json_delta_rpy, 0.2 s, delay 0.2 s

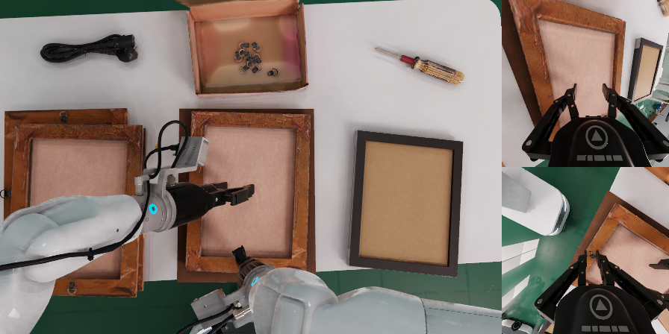R 292 -5 57, -8 13 -99, 88 47 -1, 22. L 460 12 50, 15 -50 -85, -8 -87 49, 60. Camera 447 -6 856, 7 -1 -100, 0 -100 1

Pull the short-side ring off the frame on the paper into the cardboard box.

{"right": {"position": {"x": 2.2, "y": -1.7, "z": 1.3}, "rotation": {"roll": 0.0, "pitch": 0.1, "yaw": -0.4}, "grip": 0.00}, "left": {"position": {"x": 0.2, "y": -0.4, "z": 0.9}}}
